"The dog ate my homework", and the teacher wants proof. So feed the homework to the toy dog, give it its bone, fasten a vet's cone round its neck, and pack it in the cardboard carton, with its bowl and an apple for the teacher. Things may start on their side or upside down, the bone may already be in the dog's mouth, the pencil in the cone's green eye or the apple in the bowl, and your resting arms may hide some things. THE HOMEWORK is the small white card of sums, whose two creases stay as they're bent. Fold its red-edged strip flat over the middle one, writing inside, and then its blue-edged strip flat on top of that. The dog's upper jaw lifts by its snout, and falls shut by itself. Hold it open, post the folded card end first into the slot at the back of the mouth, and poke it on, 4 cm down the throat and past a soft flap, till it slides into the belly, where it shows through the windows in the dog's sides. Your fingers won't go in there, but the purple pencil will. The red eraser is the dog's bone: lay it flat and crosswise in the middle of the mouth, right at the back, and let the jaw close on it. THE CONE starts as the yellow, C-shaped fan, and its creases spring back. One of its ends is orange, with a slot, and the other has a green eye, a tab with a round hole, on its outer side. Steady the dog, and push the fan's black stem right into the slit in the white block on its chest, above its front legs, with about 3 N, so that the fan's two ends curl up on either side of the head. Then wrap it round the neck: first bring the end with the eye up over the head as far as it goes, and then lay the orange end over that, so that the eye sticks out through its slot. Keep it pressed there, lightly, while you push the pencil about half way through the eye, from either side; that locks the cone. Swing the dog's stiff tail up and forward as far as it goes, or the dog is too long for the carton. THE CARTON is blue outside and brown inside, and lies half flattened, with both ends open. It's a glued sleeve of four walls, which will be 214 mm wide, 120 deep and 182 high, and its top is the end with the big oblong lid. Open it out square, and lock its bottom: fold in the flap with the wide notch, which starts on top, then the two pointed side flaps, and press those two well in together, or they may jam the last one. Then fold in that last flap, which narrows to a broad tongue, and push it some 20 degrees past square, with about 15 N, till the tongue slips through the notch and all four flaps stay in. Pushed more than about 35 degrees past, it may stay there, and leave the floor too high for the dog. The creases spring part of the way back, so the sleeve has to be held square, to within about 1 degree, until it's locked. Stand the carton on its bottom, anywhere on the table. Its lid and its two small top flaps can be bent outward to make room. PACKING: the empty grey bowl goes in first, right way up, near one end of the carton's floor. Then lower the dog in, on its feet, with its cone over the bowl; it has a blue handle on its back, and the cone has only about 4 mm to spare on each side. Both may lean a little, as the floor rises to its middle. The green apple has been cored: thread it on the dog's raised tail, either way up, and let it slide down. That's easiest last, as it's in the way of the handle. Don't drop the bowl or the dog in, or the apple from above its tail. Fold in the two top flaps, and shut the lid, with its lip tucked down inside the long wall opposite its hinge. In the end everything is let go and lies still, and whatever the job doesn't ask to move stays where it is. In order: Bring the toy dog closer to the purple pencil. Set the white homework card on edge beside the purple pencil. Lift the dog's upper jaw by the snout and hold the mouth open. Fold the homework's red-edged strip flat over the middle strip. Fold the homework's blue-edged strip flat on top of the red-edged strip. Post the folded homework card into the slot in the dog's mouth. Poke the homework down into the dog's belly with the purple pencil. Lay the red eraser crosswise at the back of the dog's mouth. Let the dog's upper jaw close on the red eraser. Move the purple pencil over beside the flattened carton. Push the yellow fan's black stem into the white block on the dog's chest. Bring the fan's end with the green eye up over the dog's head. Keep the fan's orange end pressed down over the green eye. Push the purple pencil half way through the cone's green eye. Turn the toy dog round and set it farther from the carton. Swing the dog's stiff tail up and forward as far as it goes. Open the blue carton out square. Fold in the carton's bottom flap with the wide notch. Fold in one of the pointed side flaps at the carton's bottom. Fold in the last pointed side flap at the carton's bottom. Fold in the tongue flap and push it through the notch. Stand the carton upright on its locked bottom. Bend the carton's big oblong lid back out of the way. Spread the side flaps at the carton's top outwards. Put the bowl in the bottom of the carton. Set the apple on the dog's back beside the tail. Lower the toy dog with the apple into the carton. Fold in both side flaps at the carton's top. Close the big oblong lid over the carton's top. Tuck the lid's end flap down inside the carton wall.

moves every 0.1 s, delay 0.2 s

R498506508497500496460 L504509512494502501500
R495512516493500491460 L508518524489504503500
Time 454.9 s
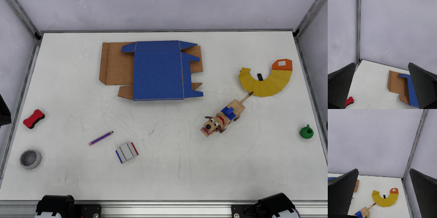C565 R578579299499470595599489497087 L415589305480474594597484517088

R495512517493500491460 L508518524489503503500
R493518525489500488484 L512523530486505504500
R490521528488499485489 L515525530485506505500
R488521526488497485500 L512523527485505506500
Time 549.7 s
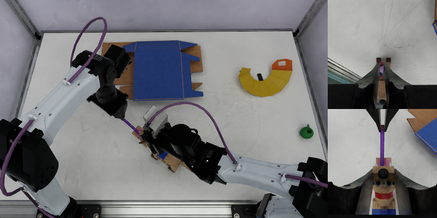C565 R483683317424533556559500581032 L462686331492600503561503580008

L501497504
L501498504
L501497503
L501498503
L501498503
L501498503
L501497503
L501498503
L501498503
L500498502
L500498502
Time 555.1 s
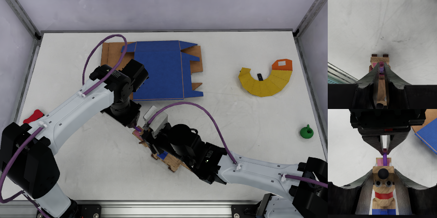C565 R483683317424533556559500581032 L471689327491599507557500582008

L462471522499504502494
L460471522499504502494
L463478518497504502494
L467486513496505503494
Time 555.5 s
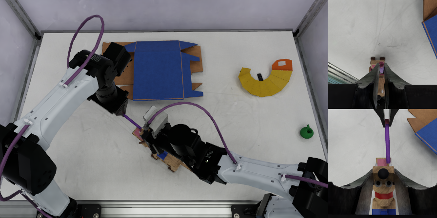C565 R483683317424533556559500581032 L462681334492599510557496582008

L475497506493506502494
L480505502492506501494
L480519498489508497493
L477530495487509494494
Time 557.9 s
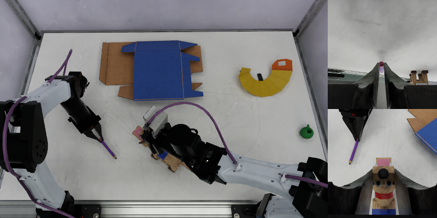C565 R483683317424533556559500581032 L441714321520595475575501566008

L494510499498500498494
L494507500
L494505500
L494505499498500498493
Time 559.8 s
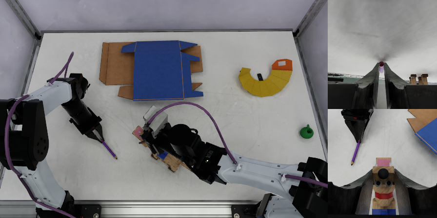C565 R483683317424533556559500581032 L441717322521595476575500566008

L497501499
L498500500
L498500500
L498500500
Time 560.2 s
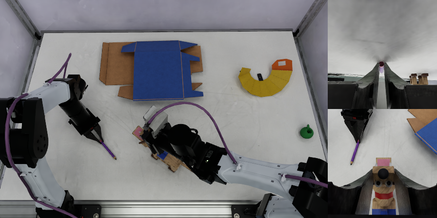C565 R483683317424533556559500581032 L440718321523594474575500566008

hold
hold
hold
hold
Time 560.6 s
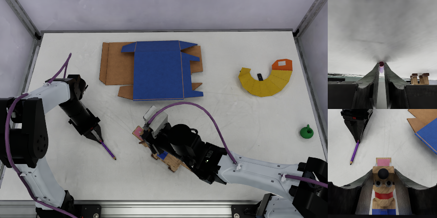C565 R483683317424533556559500581032 L440718321523594474575499566008

hold
L499487500500500501540
L499475499500500501540
L497470500501499501540
L495468502504499502540
L488473505508498505540
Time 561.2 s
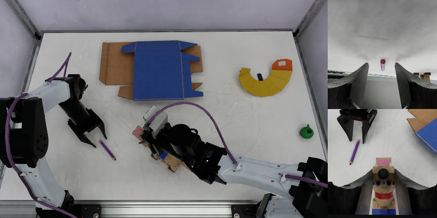C565 R483683317424533556559500581032 L439716320522593472576502565046

L481477508511498508527
L471482513516497512500
L462485515519497516500
L456487517521497519500
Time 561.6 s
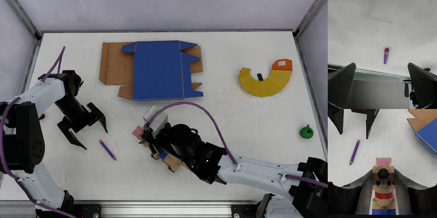C565 R483683317424533556559500581032 L436711321518595476575502566087

L453490517523497520500
L452492519523497521500
L451493521524498521500
L451492523525498522500
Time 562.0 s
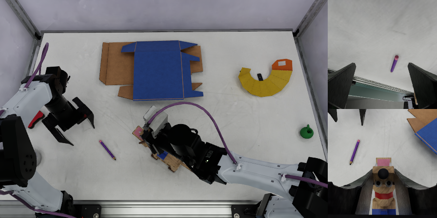C565 R483683317424533556559500581032 L424707324503600491572504569087

L450491525526498523500
L449489527526498523500
L448487529527497523500
L448486530528497524500
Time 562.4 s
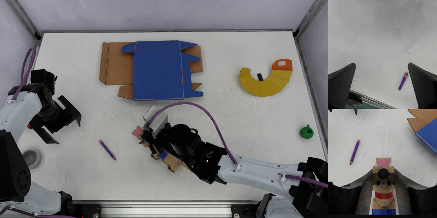C565 R483683317424533556559500581032 L411706326485599507570506571087

L448485530528497524500
L451483530527498523500
L454481531526498521500
L466482527522498517500
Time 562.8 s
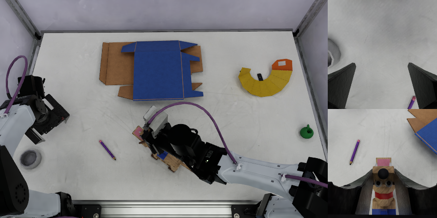C565 R483683317424533556559500581032 L398706329467592523567506574087

L472482525520499515500
L475481523519499514500
L477486521517499512500
L479489519516498510500
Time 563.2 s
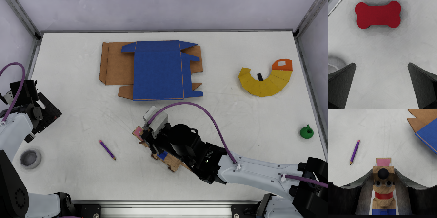C565 R483683317424533556559500581032 L389706332456583533566506575087

L483490518514498508500
L487493517512499507500
L490496515511499506500
L492500513509499505500
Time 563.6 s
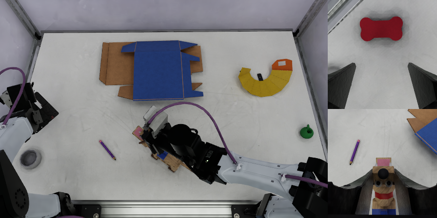C565 R483683317424533556559500581032 L385706334451578538565505575087

L493502511508498504500
L493500511508498504500
L493496510508498504500
L494494510508498504500
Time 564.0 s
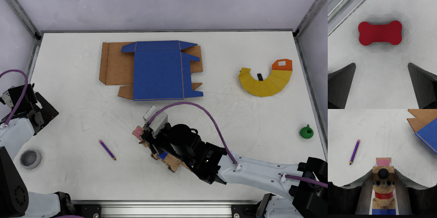C565 R483683317424533556559500581032 L385708335450577539566504575087

L494493509508499503500
L494493509508499503500
L495493508507499503500
L495493509507499503500
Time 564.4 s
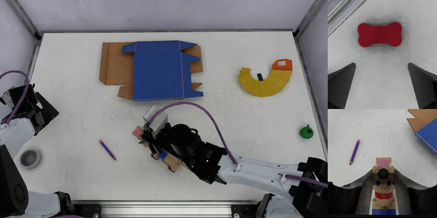C565 R483683317424533556559500581032 L384708336449576540565504576087

L496493509507499503500
L496493509507499503500
L496493509507499503500
L496493509507499503500
L496493509507499503500
L496494508507499503500
L497494507506499502500
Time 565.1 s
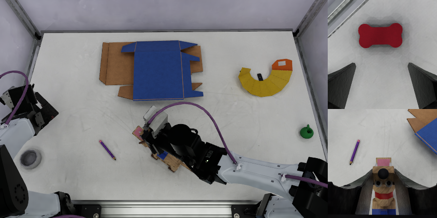C565 R483683317424533556559500581032 L384708336449576540565504576087

L498494506505499502500
L498493506504499501500
L498494505504499501500
L499494504503500501500
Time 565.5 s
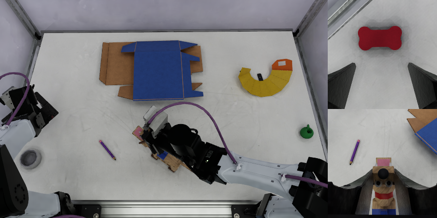C565 R483683317424533556559500581032 L383708337448574542565503576087

L499494505503500501500
L499494504503500501500
L499494504503500501500
L499494504503500501500
L499494504503500501500
L499494504503500501500
L499495504503500501500
L499495503
L500496502
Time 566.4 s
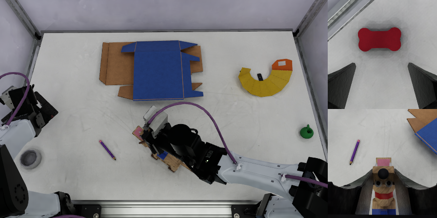C565 R483683317424533556559500581032 L383708337447574542565502576087

L500497501
L500497501
L500497501
L494500504
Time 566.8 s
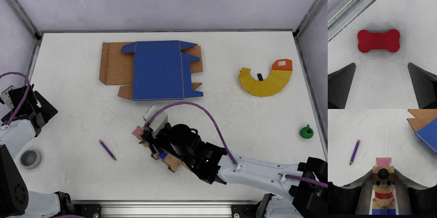C565 R483683317424533556559500581032 L383707338447573543565502576087

L487503507
L484507510
L484511511
L490508513
L493504516503503499500
L493500518504503499500
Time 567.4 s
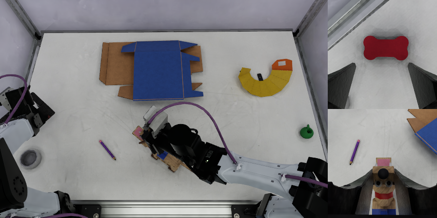C565 R483683317424533556559500581032 L379711337445573541563504578087

L493500518504502499500
L494500517503502499500
L494499517503502499500
L494499517504502499500
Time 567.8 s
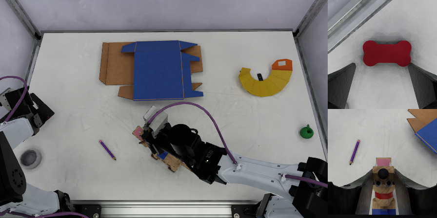C565 R483683317424533556559500581032 L377713338446573541563504577087

L493500517504502499500
L495499516503502499500
L496498514503502499500
L498498512502502499500
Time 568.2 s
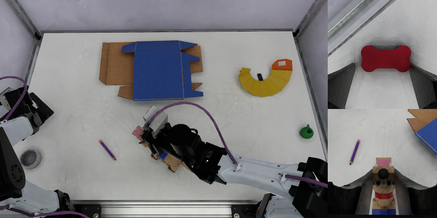C565 R483683317424533556559500581032 L376714340446573542564503577087

L499498510502502499500
L499498510
L499498510
L499498510
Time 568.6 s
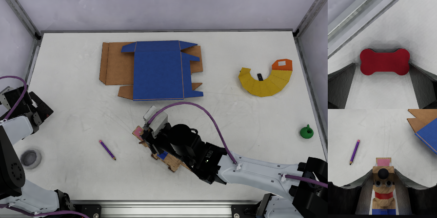C565 R483683317424533556559500581032 L375714341445572542564503577087

L499498509
L499498509
L499498509
L499498508
L499498507
L499498507
L499498507
L499498507
L499498507
L499498507
L499498507
L500498506
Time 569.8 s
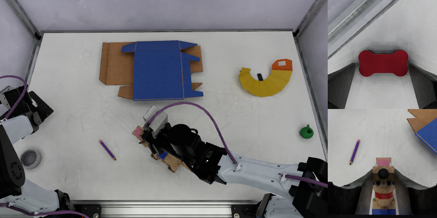C565 R483683317424533556559500581032 L375714341446572543564503577087

L500498504
L500498502
hold
hold
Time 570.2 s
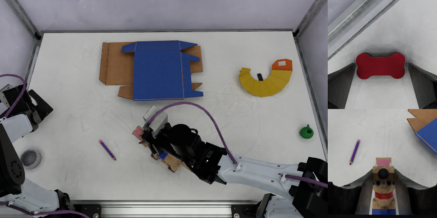C565 R483683317424533556559500581032 L375714343447572544565501576087

L500499500500500500494
L500500500500500500494
L500499500500500500488
L500500500500500500488
L500500500500500500488
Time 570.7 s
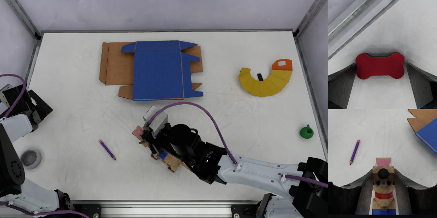C565 R483683317424533556559500581032 L375714343447572544565501576081

L500500500500500500488
L500499500500500500488
L500500500500500500488
L500499500500500500488
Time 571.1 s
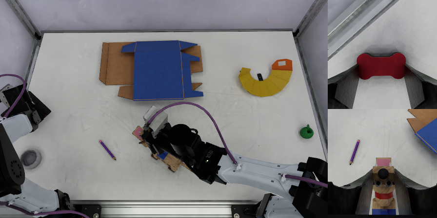C565 R483683317424533556559500581032 L375714343447572544565501576067

L500500500500500500494
L500500500500500500494
L500500500500500500494
L500499500500500500504
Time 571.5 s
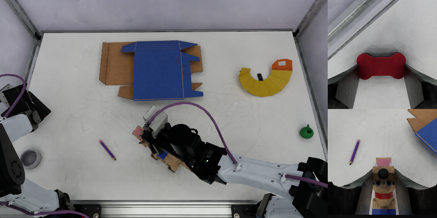C565 R483683317424533556559500581032 L375714343447572544565501576067

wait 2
L506491497
L512482495
L523480491
L531477488
L540484484
L544496475499497500500
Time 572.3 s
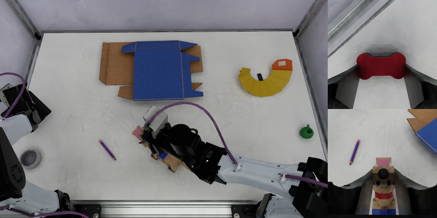C565 R483683317424533556559500581032 L378711343448572545566501575067

L535508470496496499500
L535512467495495499500
L531510469496494500500
L526508472497494500500
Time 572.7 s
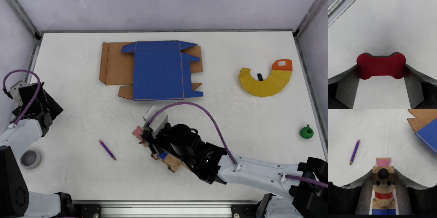C565 R483683317424533556559500581032 L390706342449570550569499572067

L525509473497495500500
L518510475497494501500
L515512474497494501500
L513513476497495502500
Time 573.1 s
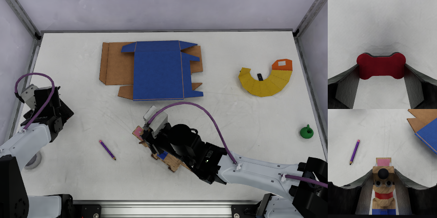C565 R483683317424533556559500581032 L399707339450571549569498572067

L509513478498495502500
L505512480498495502500
L502510482498495502500
L502510484498496502500
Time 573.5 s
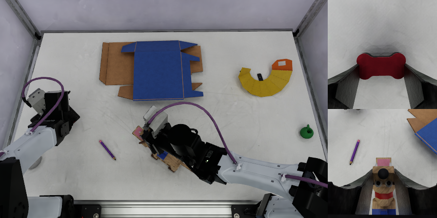C565 R483683317424533556559500581032 L404709336450572548568499573067

L502511485498496502500
L502514484498496502500
L501514485498496502500
L500513486498497502500
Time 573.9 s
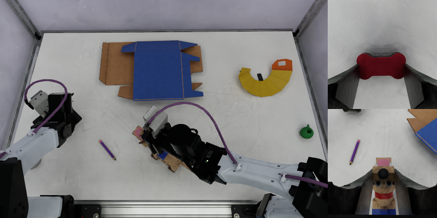C565 R483683317424533556559500581032 L406711335449572548567498574067

L499510487498497502500
L498509488498497502500
L498508488498497502500
L498508488498497502500
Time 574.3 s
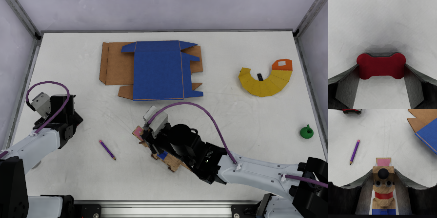C565 R483683317424533556559500581032 L406712335449572548567498574067

L498508487498497502500
L498508487498497502500
L498508487498497503500
L498508488498497503500
L498508487498497503500
L498508487497497502500
L498509487497497502500
L498509487497497502500
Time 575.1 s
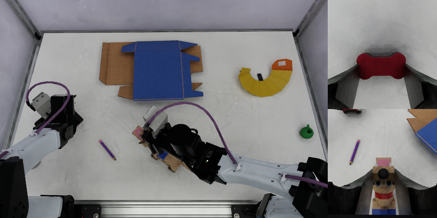C565 R483683317424533556559500581032 L406712335449571548567498574067

L498509487497498502500
L498508487497498502500
L498508487497498502500
L498508487497498502500
L499508488497498502500
L499508487497498502500
L499508487497498502500
L498508487497498502500
L498508487497498502500
L498508487497498502500
L499508487497498502500
L499508487497498502500
L498507489498498502500
L498506490498498502500
L498505491498498502500
L498505491499498502500
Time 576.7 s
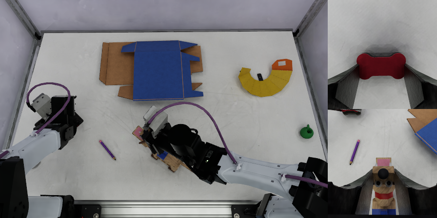C565 R483683317424533556559500581032 L406713334449572547567499575067

L498505492499498502500
L499503493495498498522
L499501495492499494522
L500499497487500489518
L500496500484501484500
L502498497480502481500
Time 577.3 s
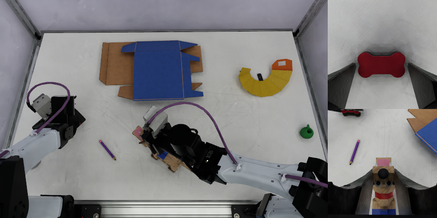C565 R483683317424533556559500581032 L406712334451575544566500575087

L505502491477503479500
L508505486475504478500
L510506483474505477500
L510505482475505477500
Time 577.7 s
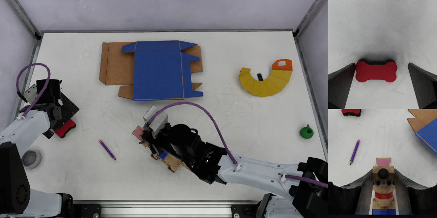C565 R483683317424533556559500581032 L403710338462585535565498576087

L510504481475504476500
L511504480475504476500
L512503480475503476500
L512503480476503476500
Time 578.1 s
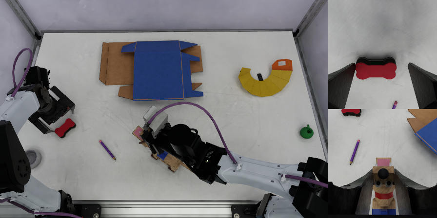C565 R483683317424533556559500581032 L403711339480596519566499575087

L513502479476503475500
L512501479477503476500
L513500479477502477500
L513499480480502480500
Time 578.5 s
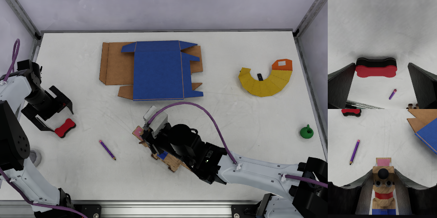C565 R483683317424533556559500581032 L403713339499600502566499575087

L514498480482502482500
L513498480486502486500
L511498482489501489500
L510500483491500491500
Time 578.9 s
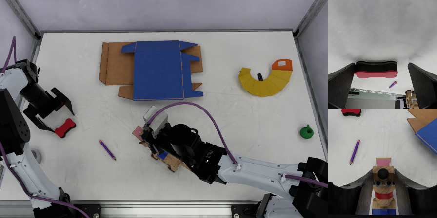C565 R483683317424533556559500581032 L403716339514598488567500574087

L508498486493500493500
L507496488493500494500
L507495488494500494500
L507496488494500494500
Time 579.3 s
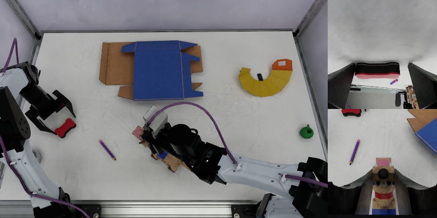C565 R483683317424533556559500581032 L404717338518597485568499574087

L507495488494500495500
L507495488494500495500
L507495488494500495500
L507496488494500495500
L507495488494500495500
L507496488494500495500
L507496488494500495500
L507496488494500495500
L507495488494500495500
L507496488494500495500
L506496489495500496500
